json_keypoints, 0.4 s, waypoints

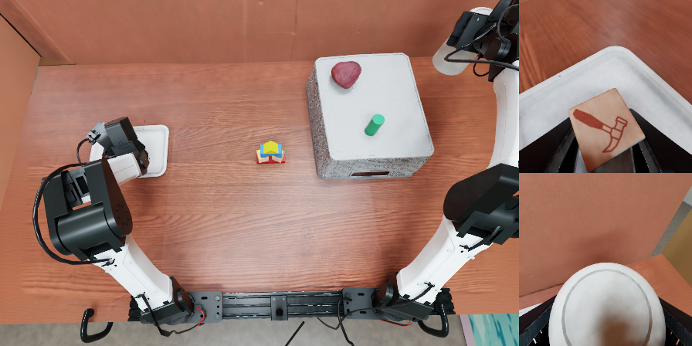R 583 -451 293, 80 -28 -53, -33 -94 0, 76. L 436 482 26, 43 65 -62, 82 -57 -3, 41. Camera 68 37 784, 35 2 -94, -2 -100 -3
{"right": {"points": [486.3, -417.3, 356.4, 598.4, -405.7, 293.1, 566.8, -496.2, 293.1]}, "left": {"points": [385.1, 403.8, 100.9, 461.5, 465.0, 25.2, 411.5, 499.7, 27.3]}}

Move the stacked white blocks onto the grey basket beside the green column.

{"right": {"points": [486.1, -417.5, 356.3, 597.5, -407.7, 293.2, 567.5, -494.2, 293.1]}, "left": {"points": [384.9, 393.6, 134.4, 458.0, 458.4, 60.4, 416.7, 486.9, 61.7]}}
